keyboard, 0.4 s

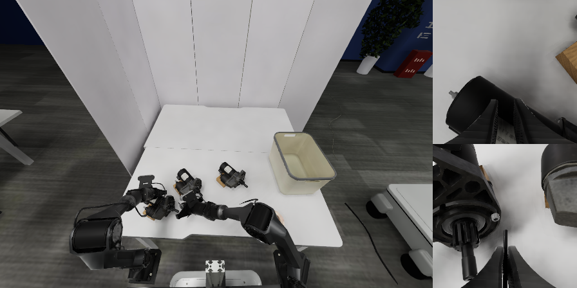R -164 852 364, -69 62 36, 65 32 69, 3. L -319 818 417, -5 87 49, 100 0 9, 13. Camera 913, 1 72 69, 100 -2 0

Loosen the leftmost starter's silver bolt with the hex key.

R> a4 f3 q1 x3 L> d1 x1
